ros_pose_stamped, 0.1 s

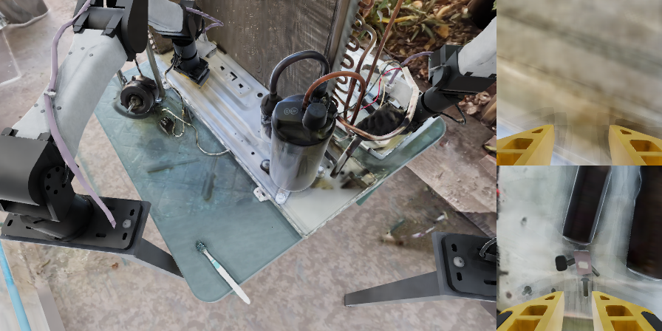R 410 -279 35, 19 26 -95, 79 -62 -1, 18. L 536 306 32, 20 12 -97, -41 -89 -20, 36. Camera -89 7 722, 44 12 -89, 13 -99 -7
right_pose: {position: {x: 0.4098, y: -0.2794, z: 0.0351}, orientation: {x: -0.888, y: -0.430, z: -0.146, w: 0.077}}
right_gripper: {position: 0.0181}
left_pose: {position: {x: 0.5357, y: 0.3056, z: 0.0320}, orientation: {x: -0.969, y: 0.217, z: -0.083, w: 0.083}}
left_gripper: {position: 0.0362}

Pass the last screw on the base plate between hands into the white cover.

right_gripper: {position: 0.0189}
left_pose: {position: {x: 0.5430, y: 0.2971, z: 0.0513}, orientation: {x: -0.988, y: 0.112, z: -0.104, w: 0.022}}
left_gripper: {position: 0.0360}
